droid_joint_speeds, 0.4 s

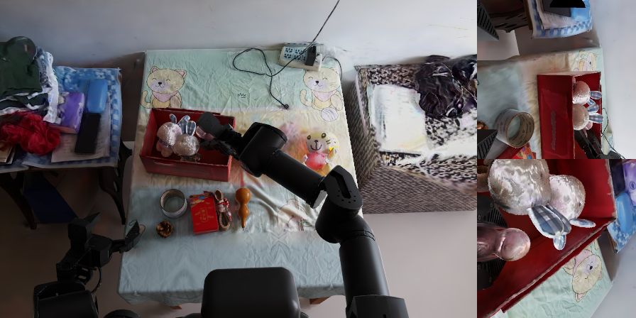R joints -70 -8 79 -55 -56 39 3, 663 88 67, 52 43 -74, 77 -62 17, 37. L joints 30 17 37 -149 15 64 -38, 370 332 134, 76 -25 -60, -29 -96 3, 108. Camera -3 18 1280, 43 -2 -90, -4 -100 1

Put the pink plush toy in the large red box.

[-0.01, 0.00, 0.00, 0.01, 0.01, 0.00, 0.01, 0.50, 0.00, 0.00, 0.00, 0.00, 0.00, 0.00, 0.00, 0.00]
